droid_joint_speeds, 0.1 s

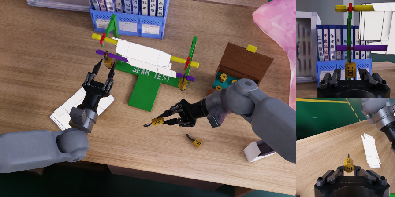R joints 19 54 -79 84 19 33 -40, 456 26 112, -16 75 -65, 51 62 60, 23. L joints 6 -25 79 -108 -60 -35 -52, 596 247 167, 100 -10 0, -10 -100 0, 44. Camera 92 -6 1163, 38 8 -92, 21 -98 0

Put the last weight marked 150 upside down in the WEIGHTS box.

[0.78, -0.07, -0.22, -0.05, -0.63, 0.40, -0.81, 0.88, 0.00, 0.00, 0.00, 0.00, 0.00, 0.00, 0.00, 0.57]
